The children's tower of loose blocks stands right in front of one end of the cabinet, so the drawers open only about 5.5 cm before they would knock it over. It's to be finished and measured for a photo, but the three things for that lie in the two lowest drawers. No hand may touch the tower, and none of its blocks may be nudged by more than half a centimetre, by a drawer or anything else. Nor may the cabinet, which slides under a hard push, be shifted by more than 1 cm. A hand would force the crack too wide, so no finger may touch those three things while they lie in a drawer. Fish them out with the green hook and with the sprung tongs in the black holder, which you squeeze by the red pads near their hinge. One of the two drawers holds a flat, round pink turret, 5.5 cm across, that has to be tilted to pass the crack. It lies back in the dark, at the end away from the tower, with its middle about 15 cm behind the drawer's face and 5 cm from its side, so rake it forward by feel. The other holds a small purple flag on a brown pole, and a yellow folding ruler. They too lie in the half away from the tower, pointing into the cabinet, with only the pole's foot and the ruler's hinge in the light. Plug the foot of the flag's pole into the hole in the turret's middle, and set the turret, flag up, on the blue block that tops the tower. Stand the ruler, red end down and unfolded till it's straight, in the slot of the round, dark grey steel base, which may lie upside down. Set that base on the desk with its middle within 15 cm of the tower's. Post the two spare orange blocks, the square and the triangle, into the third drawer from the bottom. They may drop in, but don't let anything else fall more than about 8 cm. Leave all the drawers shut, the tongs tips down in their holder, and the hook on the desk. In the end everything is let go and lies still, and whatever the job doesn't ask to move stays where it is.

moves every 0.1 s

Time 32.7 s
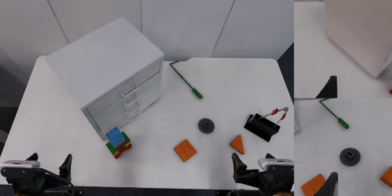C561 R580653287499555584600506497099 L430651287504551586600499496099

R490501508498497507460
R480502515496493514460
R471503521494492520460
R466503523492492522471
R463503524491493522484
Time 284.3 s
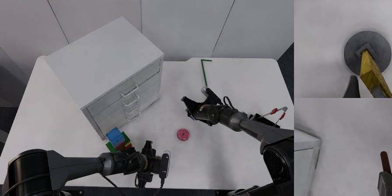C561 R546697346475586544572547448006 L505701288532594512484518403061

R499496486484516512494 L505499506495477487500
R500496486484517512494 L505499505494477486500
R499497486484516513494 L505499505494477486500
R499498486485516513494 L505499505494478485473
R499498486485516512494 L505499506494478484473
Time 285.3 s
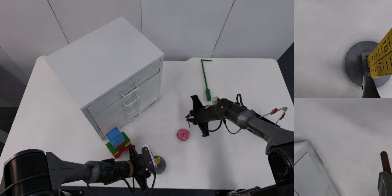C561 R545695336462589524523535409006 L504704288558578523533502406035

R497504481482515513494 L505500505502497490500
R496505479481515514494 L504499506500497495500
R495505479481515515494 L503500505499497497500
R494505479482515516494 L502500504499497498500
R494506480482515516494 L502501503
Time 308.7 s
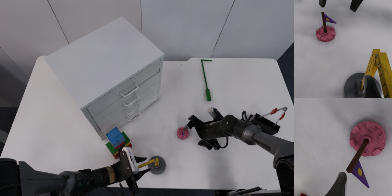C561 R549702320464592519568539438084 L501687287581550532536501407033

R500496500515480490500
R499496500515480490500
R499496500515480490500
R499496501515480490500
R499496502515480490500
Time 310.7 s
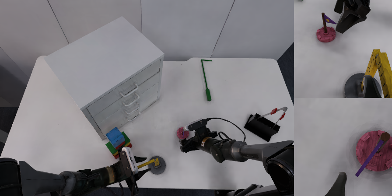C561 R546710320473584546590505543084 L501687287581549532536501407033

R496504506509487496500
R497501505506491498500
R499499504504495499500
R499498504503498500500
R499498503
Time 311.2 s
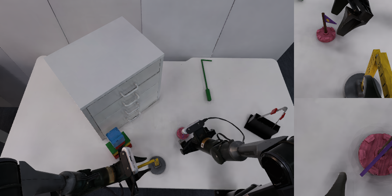C561 R546711321471583548586500552084 L501687287581549532536501407033

R499498503
R499498503
R499498503
R499498503
R500498502
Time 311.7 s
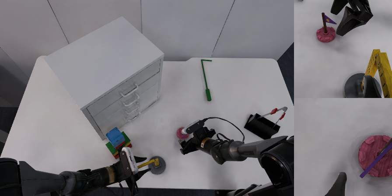C561 R546711321471582549585500552084 L501687287581549532536501407033

R500499502
hold
hold
R498506505 L499501501
R496513509 L499502501
R494517514 L500502500500500500466
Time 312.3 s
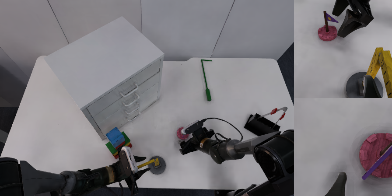C561 R545714321471583548585500552084 L500688287580550533537501407026

R492516518 L501501499500500500466
R492516519 L501499499500501500482
R492516518 L501499499500501500493
R494509513 L501499499500501500493
R496503509 L501499499500501500493
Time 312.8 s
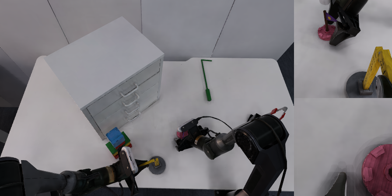C561 R543721326471583548585500552084 L500688287580550532537501407007

R498499506502500501461 L504498500498501506493
R498498504501500500461 L508497501496501511493
R498498504501500500476 L508496501493500517493
R499498504501500500490 L505496499492500520493
R498498504501500501490 L501497498491500522493
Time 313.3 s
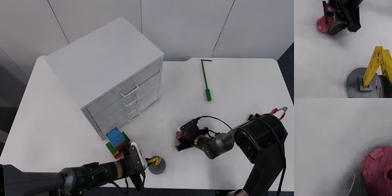C561 R543721327471582549585499552055 L504686289571565529537501407007

R498498504501500501490 L498497497490500523493
R498498503 L497498496490501523493
R499498504 L496498495490501523493
R499486504 L496498495492501520493
R499477503 L497499495494500516493
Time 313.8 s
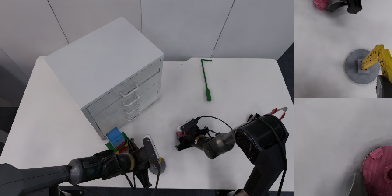C561 R543720327471582549585499552055 L504684289550584520537500407007

R499472503 L497501496495500512493
R499475501 L497501496496500510493
R499479501 L497501497497501508493
R498482501 L497502496497501507493
R498486502 L497502496498501506493
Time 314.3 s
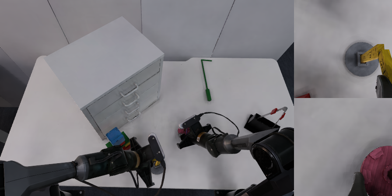C561 R543712327471582549585499552055 L504684289542589517537501407007

R498490503 L497501497496500512493
R498493503 L498499497493500517493
R498494503 L498498496492500521493
R497494503 L497498496491501523493
R497494503 L497499496491501523493
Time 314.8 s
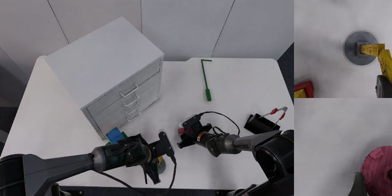C561 R543711327471582549585499552055 L506682290523597510537501407007

R497495503 L497499495491501523493
R498495503 L495500495494500516493
R498495503 L494502495496500510493
R497495503 L494502494498500506493
R497495503 L495502495498500504493
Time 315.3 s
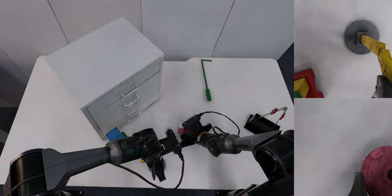C561 R543711327471582549585499552055 L507681290510599504537501407007

R497495503 L495502495498500504523
R498495503 L495502495498500504523
R498495503 L495502495499500503516
R497495503 L497499496
R497495503 L498499496
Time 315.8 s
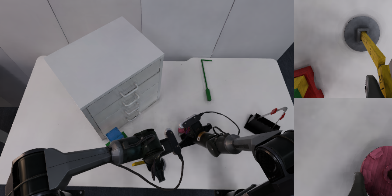C561 R543711327471582549585499552055 L506682289507600503537501407029

R497495503 L498498496
R498495503 L497498496
R498495503 L497498497
R497495503 L497498497
R497495503 L497498497
R497495503 L498498497
R498495503 L498498497
R498495503 L497498497
R497495503 L498498497
R497495503 L498498497
R498495503 L498498497
R498495503 L498498497
R497495503 L498498497
R497495503 L498498497
R497495503 L498498498
R498495503
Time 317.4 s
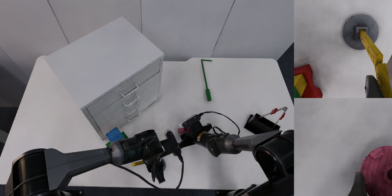C561 R543711327471582549585499552055 L506682288506600503537501407029

R498495503
R497495503
R497495503
R497495503
R498495503
R498495503
R498495503
R497495503
R497495503
R497495503
R497495503
R497495503
R498495503
R498495503
R498495503
R497495503 L499499500502500493505
R497495503 L497497500505500486505
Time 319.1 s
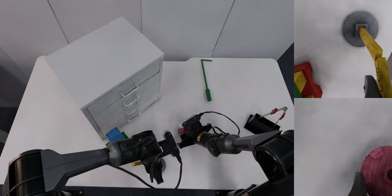C561 R543711327471582549585499552055 L504682288508600504537500407032

R497495503 L498496501508500480500
R498495503 L501495502509500477500
R498495503 L502494503509500477500
R498495503 L502494503509500477500
R498496502 L501493504510500477500
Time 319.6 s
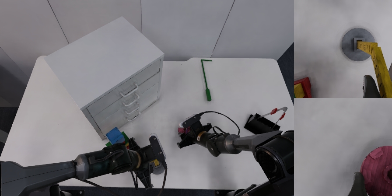C561 R543711327471582549585499552055 L501681286536592514537500407033

R498496502 L501492504510500476500
R498497502 L501491504510500476500
R498496502 L501491504510500476500
R498496502 L501490504510500476500
R499497502 L501489504510499476500
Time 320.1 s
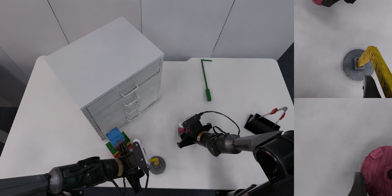C561 R543711327471582549585499552055 L499679286561575524536501407033

R499497502 L500488504510499476500
R499497502 L499488504510499476500
R498497502 L499487504510499475500
R498497501 L499486503510499475500
R498497501 L501487503507500482500
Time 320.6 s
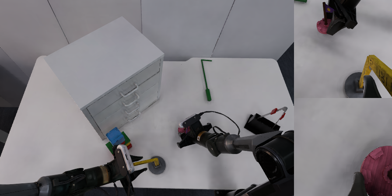C561 R543711327471582549585499552055 L497677286580550532537501407033

R498497502 L503489503504500489500
R499497502 L503495503502500496500
R499497502 L502499502
R498497502 L501500503
R498497502 L501500503
R498497502 L501500502
R498497502 L501500502
R499497502 L501500502
R499497502 L501500503
R498497502 L501500503
R498497502 L501500503
R498497502 L501500502
R499497502 L501500502
R498497502 L501500502
R498497502 L501500502
R498497502 L501500502
R499497502 L501500503
R499497502 L501500503
R498497502 L501500502
R498497501 L501501502
R498497502 L501501502
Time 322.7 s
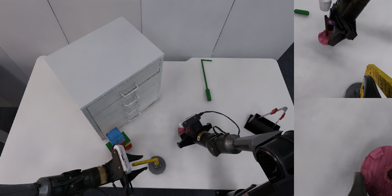C561 R543711327471582549585499552055 L498675286583544533537501407033

R499497502 L501501502
R499497502 L501501502
R498497502
R498497501 L501501501500499499466
R498497502 L501501501500499499466
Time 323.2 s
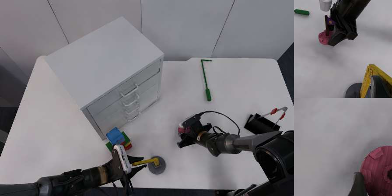C561 R543711327471582549585499552055 L498675286583544534537500407013

R499497502 L501500501500499499481
R499497502 L501500501500500500493
R498497502 L501500501501500500493
R498497502 L501500501501500500493
R498497502 L507499503498500506493
R498497502 L514498505496500512493
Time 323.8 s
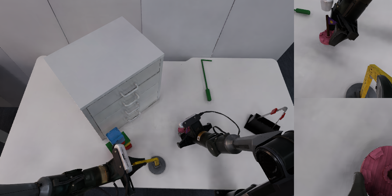C561 R543711327471582549585499552055 L499675287582547534538500407007

R498497502 L516498506493500517493
R499497502 L513499505492500520493
R499497502 L510500503492500521493
R499497502 L509501502492501521493
R498497502 L508502501492501521493
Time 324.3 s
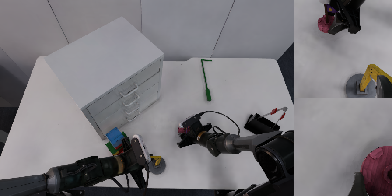C561 R543711327471582549585499552055 L505672290567568528538500408007

R498497501 L507502501492501521493
R498497501 L506503500492501521493
R498497502 L506504500491500521493
R499497502 L506504500491500521493
R499497502 L505505500491500522493
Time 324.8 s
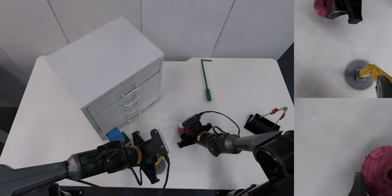C561 R543711327471582549585499552055 L510671291547586520538501407007

R499497502 L505506500491501522493
R498497502 L504506500491500522493
R498497501 L504507499491500522493
R498496502 L504508499491500522493
R498497502 L500507498493501516493
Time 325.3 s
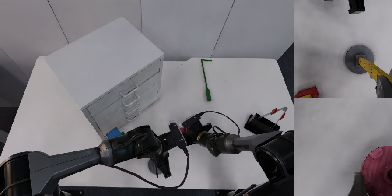C561 R543711327471582549585499552055 L514671293524597511538501407007

R499497502 L497507497496500510493
R499497502 L490506498498500505493
R498497502 L486505501498500503493
R498497501 L482505503499501501493
R498497502 L478505504
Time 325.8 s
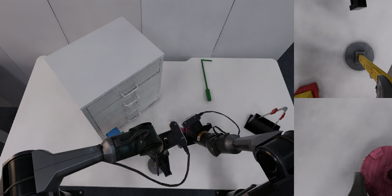C561 R543711327471582549585499552055 L512671293522597509538500407007

R499497502 L477504505500501501493
R499497502 L477504506
R498497502 L483504504
R498497501 L484503503500500501493
R498497501 L484503503
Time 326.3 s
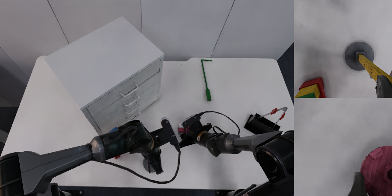C561 R543711327471582549585499552055 L507671295524597510538500407007

R498497502 L484503504
R499497502 L488503503
R499497502 L488503502500501501493
R498497502 L487502502
R498497501 L486502503
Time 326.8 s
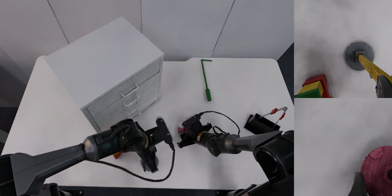C561 R543711327471582549585499552055 L503671296525596510538500407007

R498497502 L487502504500501501493
R499497502 L490502502
R499497502 L493502501
R499497502 L494502500500500501523
R498497502 L495502500500500501523
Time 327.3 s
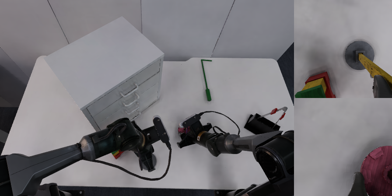C561 R543711327471582549585499552055 L501672297524596510537500407020

R498497502 L495501500500500501516
R498497501 L498498501
R498497502 L498498501
R498497502 L498498501
R499497502 L498498501
R499497502 L498498502
R498497502 L499498502
R498497501 L499498501
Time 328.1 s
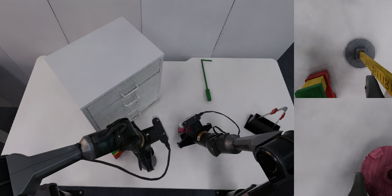C561 R543711327471582549585499552055 L501672297524597510538500407029

R498497502 L499498500
R499497502 L499498500
R499497502 L499498500
R498497502 L500497500
R498497501 L500497501
R498497502 L500498500
R499497502 L500498500
R499497502 L500498500
R498497502 L500498500
R498497501 L500498500
R498497502
R499497502
R499497502
R498497502
R498497502
R498497502
R499497502
R499497502
R498497502
R498497501
R498497501
R498497502
R490476502500498501490 L486487495
R482455502501496502490 L473474490
R479448500501495502490 L465475486501498498500
R481452498500495502490 L463483485501497498500
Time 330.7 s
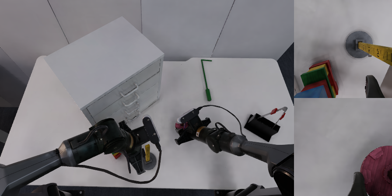C561 R538698328467581549583499556055 L493664294527596512538501407029

R483457496499495501490 L465490486502496496500
R488471497499497501490 L476495491501496497500
R488470497499496500490 L477499492502495496500
R486466497499496500490 L475501491503493494500
R483459497500495500490 L471501490505492492500
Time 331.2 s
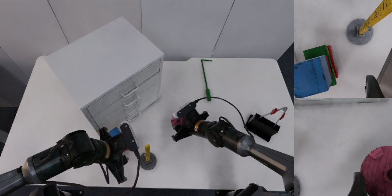C561 R532684328464581546580501561055 L481661289532593517542502409029

R488470498500497501490 L482501494504494493500
R485471497500496500490 L482500495504494492500
R480469495500494500490 L479500493504493491500
R475463495501493500490 L474499491505492490500
R484473496501495500490 L483500495503494493500
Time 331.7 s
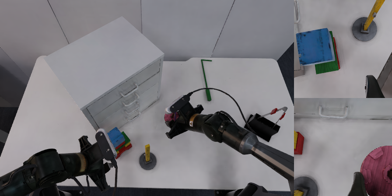C561 R524672327460581544575501566055 L470660285540588526550503413029

R481476495501494500490 L482500495504494493500
R474477493500492499490 L479499493504494492500
R466473491500490499490 L473500491505492491500
R476483494500493499490 L482501493503495494500
R475489492500493499490 L480502492502494494500
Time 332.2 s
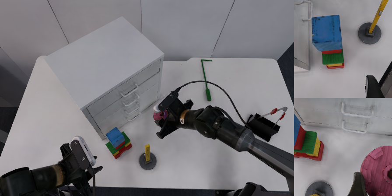C561 R514663324455580540567501574055 L462658282548580536557503418029

R469491490500491498490 L476502491503494493500
R462490489499489498490 L471501489503492491500
R473492493500493498490 L479503493502494495500
R473494492500493499490 L491504494
R468495490500492499490 L501504495
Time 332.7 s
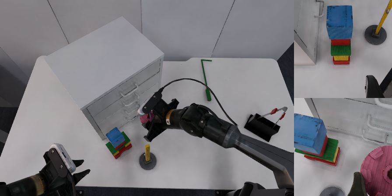C561 R501661321452581534558501581055 L453657280552574544563502423029

R461494488501490499490 L503504496
R472495491501493499490 L503504497
R472495491501493500490 L503504498
R468496490502492500490 L502504498
R460496487502490501490 L502504498
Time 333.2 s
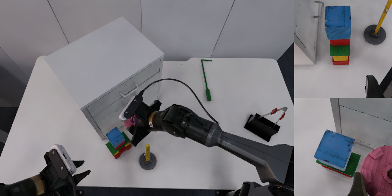C561 R487660317448580529549500587055 L453657279552574544563502422029

R471497490502492500490 L502504498
R474500489502493500490 L502503498
R475501488501494501490 L502503498
R474502487501494501490 L502504499
R476501489501494501490 L502503499
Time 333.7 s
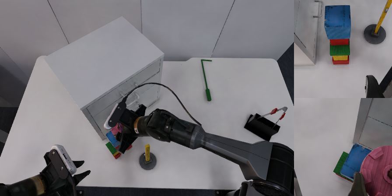C561 R477661312446581524541500591055 L453657279552574544563502422029

R479498492501495502490 L502503499
R484501495501497501490 L502503499
R489503497500498500490 L501503500
R491504498 L501503500
R493504499500499500490 L501503500
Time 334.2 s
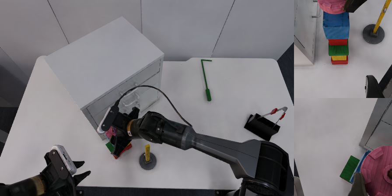C561 R472664310446581522538499593055 L454657279552574543562502422029

R493504499 L501503500
R493503499500498500490 L501503500
R493502498 L502503500
R494500498 L502503500
R495498499 L502503500
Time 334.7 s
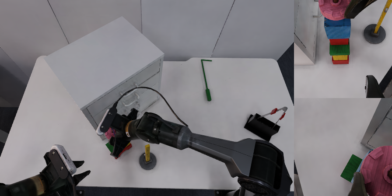C561 R472667310448582521536499593055 L453657279552574543563502422029

R495496499 L502503499
R495496499 L502503499
R495496499 L502503499
R496495499 L502503499
R495495499 L502503499
R495495499 L502503499
R496495499 L502502499
R496495499 L502502499
R495495499 L502502499
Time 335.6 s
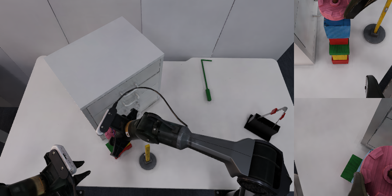C561 R471667310448583521536499593055 L453657279552574543563502422029

R496495499 L502502500
R496495499 L502502500
R496495499 L502502499
R496495499 L502502500
R496495499 L502502500
R496496499 L502502500
R497497499 L502502500
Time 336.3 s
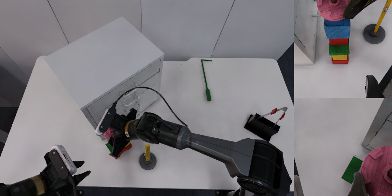C561 R471667310447582521536499593055 L453657279552574543563502422029

R498498499 L502502500
L502502500
L501502500
L501502500
L501502500
L501502501
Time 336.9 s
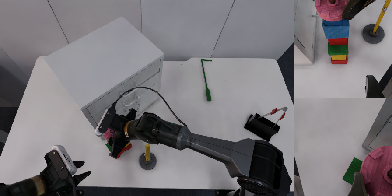C561 R470666310446582521536499593055 L454657279552574543562501422029

L501502501
L501502500
R501501501500506500490 L501502501
R501501501500513500490 L501502500
R502502501500518500490 L501502500
R503503502500519499490 L501502500
